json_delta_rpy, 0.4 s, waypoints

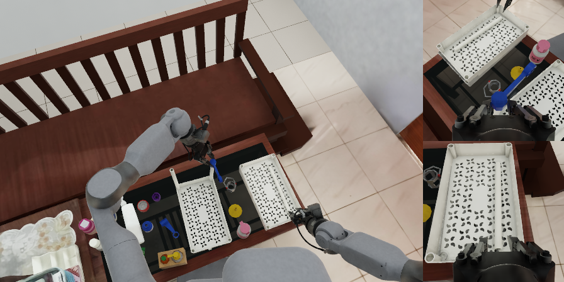R 371 -303 120, 50 17 -85, 31 -95 -1, 34. L 552 45 268, -18 -41 -89, -91 42 -1, 26. Camera 65 52 1461, 44 -1 -90, -3 -100 -1

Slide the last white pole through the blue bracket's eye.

{"right": {"position": {"x": -14.4, "y": -8.2, "z": -6.8}, "rotation": {"roll": -0.9, "pitch": 1.2, "yaw": -2.3}, "grip": 0.39}, "left": {"position": {"x": 0.6, "y": -0.2, "z": 0.5}, "rotation": {"roll": 0.0, "pitch": -0.1, "yaw": 0.0}, "grip": 0.00}}
